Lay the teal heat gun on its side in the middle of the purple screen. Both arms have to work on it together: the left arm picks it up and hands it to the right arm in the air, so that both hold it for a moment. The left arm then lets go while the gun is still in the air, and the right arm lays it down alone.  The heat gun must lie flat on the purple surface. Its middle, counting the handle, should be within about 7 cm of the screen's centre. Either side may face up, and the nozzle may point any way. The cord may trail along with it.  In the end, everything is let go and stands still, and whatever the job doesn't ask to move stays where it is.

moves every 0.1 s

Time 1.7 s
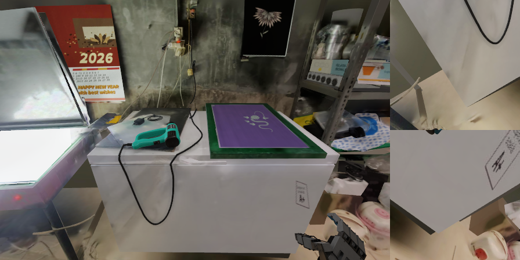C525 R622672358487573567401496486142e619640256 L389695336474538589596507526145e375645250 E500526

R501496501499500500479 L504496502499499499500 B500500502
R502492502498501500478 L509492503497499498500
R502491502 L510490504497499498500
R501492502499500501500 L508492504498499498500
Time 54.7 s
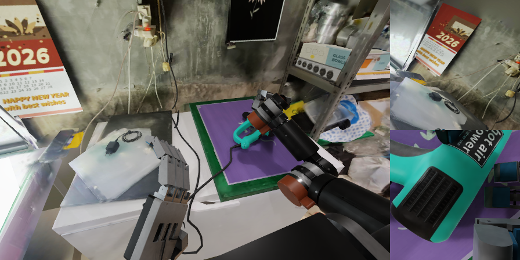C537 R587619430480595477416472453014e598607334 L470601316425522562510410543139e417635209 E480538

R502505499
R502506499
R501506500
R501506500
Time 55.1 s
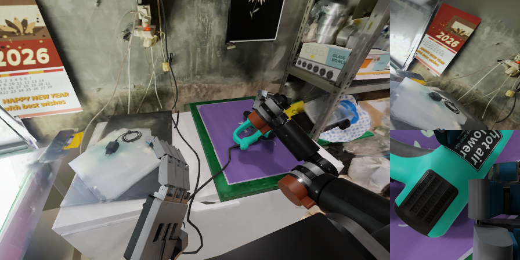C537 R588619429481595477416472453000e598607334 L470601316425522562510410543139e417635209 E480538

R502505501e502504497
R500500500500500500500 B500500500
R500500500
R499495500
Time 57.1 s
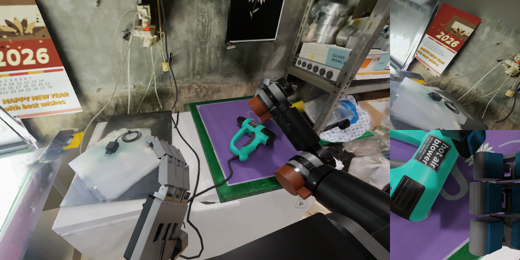C537 R586604427481595477416472453000e595599338 L470601316425522562510410543139e417635209 E480538

R496488494
R496488495
R497491496
R499496499
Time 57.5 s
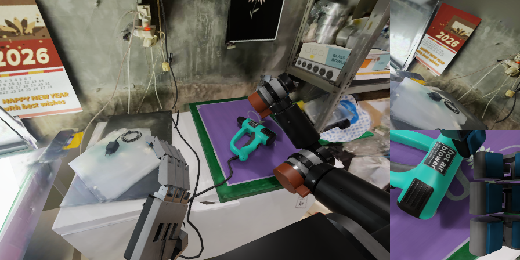C537 R584601425481595477416472453000e594598339 L470601316425522562510410543139e417635209 E480538

hold
hold
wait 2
R497503496502499499540
R494507492503498498540
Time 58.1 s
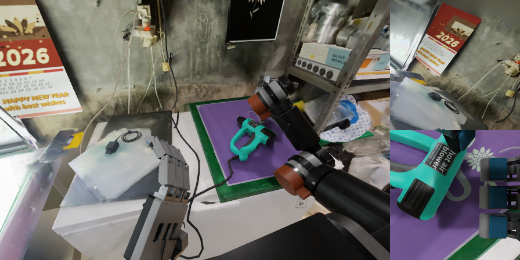C537 R584601424482596479416474452027e594600338 L470601316425522562510410543139e417635209 E480538

R493509491503498498540
R494507493503498499540
R495508493502498499540
R495509492502499498526
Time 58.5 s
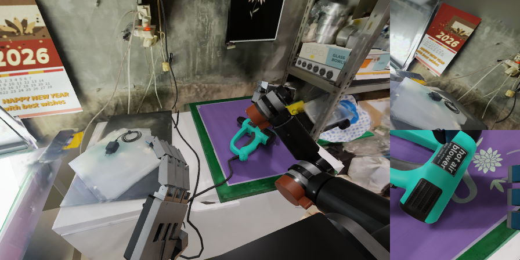C537 R581604420485597483417478448086e595606334 L470601316425522562510410543139e417635209 E480538

R494510491502499498511
R494510491502498498500
R494510492502498498500
R494510492503498498500
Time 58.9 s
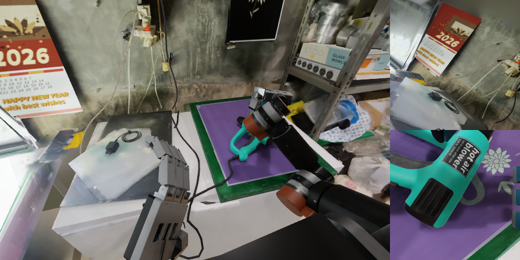C537 R578609417488598487418483446092e595611330 L470601316425522562510410543139e417635209 E480538

R495508493502498498500
R497511496
R498512498
R499512498
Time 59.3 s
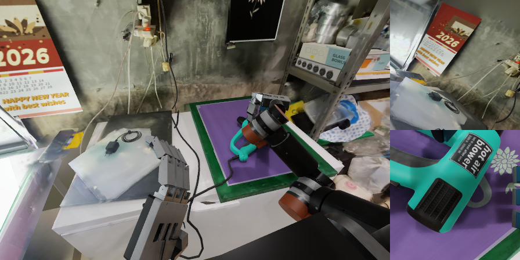C537 R577613415489599487418484444092e596615327 L470601316425522562510410543139e417635209 E480538

R499511498
R499510498
R499509499
R499508499
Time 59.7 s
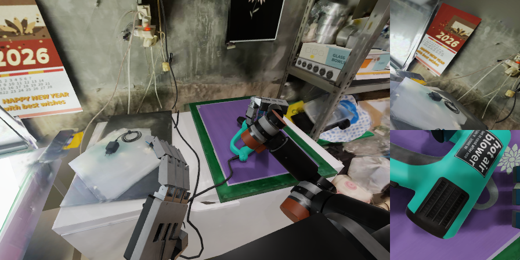C537 R576617415489599487418484444092e597617325 L470601316425522562510410543139e417635209 E480538

R499508498
R499507499
R500505499
R500505499
